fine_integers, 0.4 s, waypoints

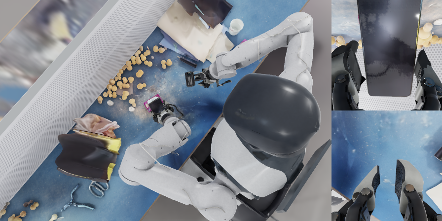R 309 -167 120, 24 25 -94, 71 -70 0, 21. L 392 68 89, 63 -21 -75, 33 95 0, 70. Camera 231 215 1411, 9 -12 -99, -79 -62 0
30947,-16734,12020,-27368,-11433,-4791,2113,39227,6797,8932,4012,23901,-1467,6959

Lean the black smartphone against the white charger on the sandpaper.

30955,-16738,12018,-27375,-11439,-4787,2158,39769,6407,8833,4039,23880,-1435,2856
